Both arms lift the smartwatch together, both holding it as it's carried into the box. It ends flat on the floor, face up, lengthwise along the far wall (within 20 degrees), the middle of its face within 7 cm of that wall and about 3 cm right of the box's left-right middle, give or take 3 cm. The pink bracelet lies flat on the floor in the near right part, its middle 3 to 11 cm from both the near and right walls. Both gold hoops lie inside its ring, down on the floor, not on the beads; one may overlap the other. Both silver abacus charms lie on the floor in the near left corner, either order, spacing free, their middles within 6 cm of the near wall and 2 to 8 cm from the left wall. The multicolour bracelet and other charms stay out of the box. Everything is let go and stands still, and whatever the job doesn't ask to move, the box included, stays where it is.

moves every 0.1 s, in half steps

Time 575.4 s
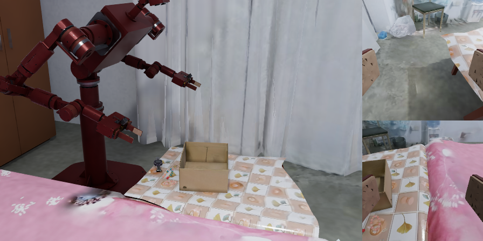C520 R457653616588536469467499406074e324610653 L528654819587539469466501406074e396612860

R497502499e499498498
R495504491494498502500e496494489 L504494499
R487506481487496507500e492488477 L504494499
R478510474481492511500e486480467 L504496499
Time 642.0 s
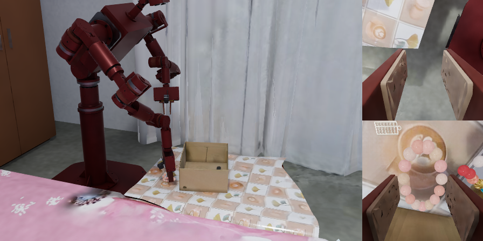C520 R490720654507600500483501599038e445607609 L483677761504597474400504502027e491634845

R502412499
R503406497
R503404497
R518408498
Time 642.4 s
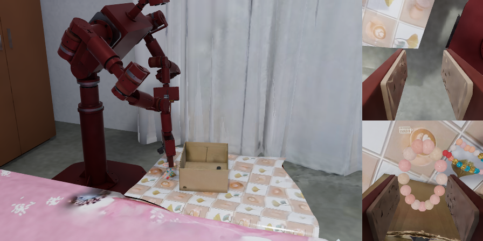C520 R491700654507600500483502598038e448597602 L483677761504597474400504502027e491634845

R532412501
R555424506
R570436507
R577444508
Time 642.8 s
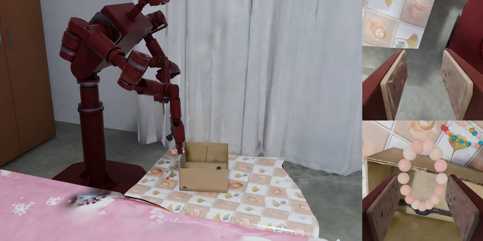C520 R503685655507600499483502598038e453588603 L483677761504597474400504502027e491634845

R578446510
R545468507
R511492502
hold
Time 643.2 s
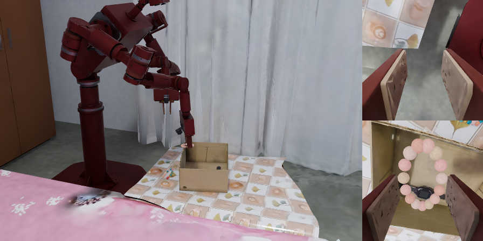C520 R512679656508600499483502599038e458585607 L483677761504597474400504502027e491634845

hold
hold
R505504502e501502504
R517514505502502499490e505510513
R529526511503506497490e506520523
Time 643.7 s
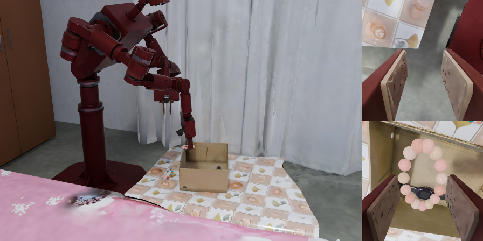C520 R513680656508600500484502599038e458585608 L483677761504597474400504502027e491634845

R541540515505510496490e508528533
R548552515507510495490e509536543
R550562514506512494490e509540550
R547570513504512494490e508544557
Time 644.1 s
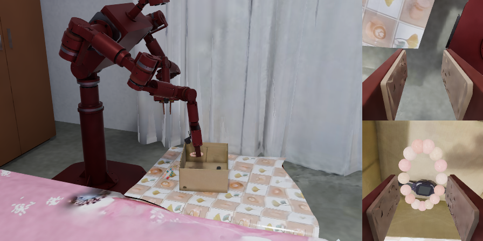C520 R524693658512599503493498600038e460594618 L483677761504597474400504502027e491634845

R542574510502512495490e506546564
R532578506502514495490e502544565
R520578501501514496490e498542565
R508574499499512496490e495538563
